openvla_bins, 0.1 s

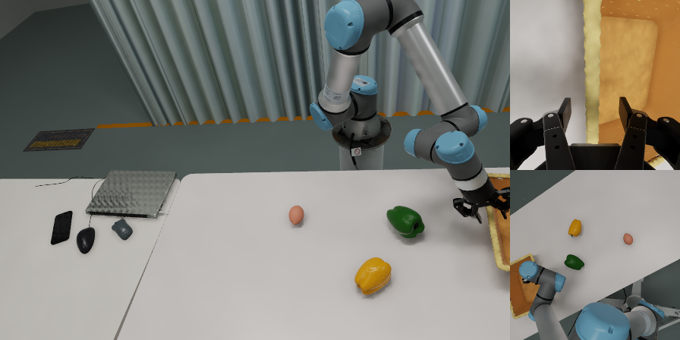R 659 131 1034, 61 63 47, 75 -27 -61, 58. Camera 1039, -20 -69 -70

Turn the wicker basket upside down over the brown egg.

130 131 130 128 128 128 166
